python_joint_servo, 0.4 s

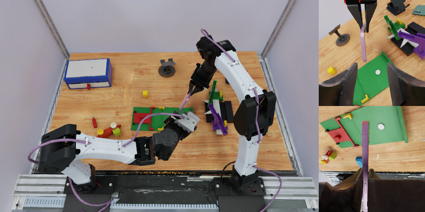R joints 19 112 112 -78 -14 48, 344 -112 193, 10 29 -95, -44 -85 -30, 8. L joints -80 88 50 30 -50 14, 209 -72 229, 87 -49 -9, -49 -81 -33, 42. Camera -196 -4 958, 52 2 -85, 1 -100 -2
right.servo_j([0.335, 1.961, 1.954, -1.366, -0.240, 0.840])
right.gripper.move(0.008)
left.servo_j([-1.389, 1.528, 0.866, 0.523, -0.873, 0.237])
left.gripper.move(0.042)

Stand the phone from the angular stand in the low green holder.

right.servo_j([0.304, 2.098, 2.209, -1.420, -0.100, 0.731])
right.gripper.move(0.000)
left.servo_j([-1.393, 1.519, 0.863, 0.513, -0.875, 0.221])
left.gripper.move(0.043)
